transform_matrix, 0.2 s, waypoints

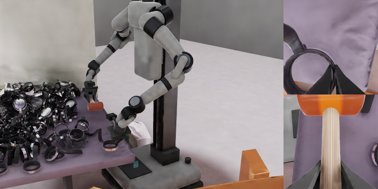R 265 -273 74, 10 61 -79, 99 -17 -1, 27. L 351 240 57, 2 -41 -91, -100 -2 -1, 5. Base. Camera 968 1544 827, -47 -81 -34, -86 50 0
right matrix: 0.136 0.986 0.096 0.265 0.775 -0.167 0.610 -0.273 0.618 -0.008 -0.786 0.074; gripper: 0.027
left matrix: 0.010 -1.000 0.016 0.351 -0.910 -0.016 -0.413 0.240 0.414 -0.010 -0.910 0.057; gripper: 0.005
base: 0.000 0.000 0.000

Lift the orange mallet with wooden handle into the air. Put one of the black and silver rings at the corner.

right matrix: 0.139 0.985 0.103 0.266 0.773 -0.173 0.610 -0.270 0.619 -0.005 -0.785 0.093; gripper: 0.000
left matrix: 0.012 -1.000 0.015 0.345 -0.910 -0.017 -0.414 0.237 0.414 -0.009 -0.910 0.065; gripper: 0.000
base: -0.001 0.000 -0.001
